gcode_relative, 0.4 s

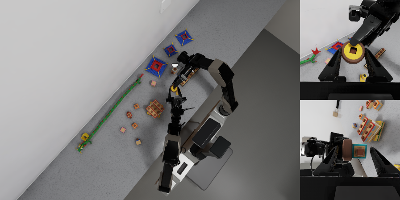R 370 -172 208, 1 96 -29, 29 -28 -92, 75. L 352 -148 220, 71 -70 -9, -70 -71 0, 51. Camera 294 142 1303, 11 -12 -99, -75 -67 0

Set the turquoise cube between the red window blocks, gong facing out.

T1 G91 G1 X0.5 Y0.9 Z0.3 A0.0 B0.1 C0.0 S75.4
T2 G91 G1 X0.0 Y0.0 Z2.0 A-0.1 B-0.3 C0.1 S10.4
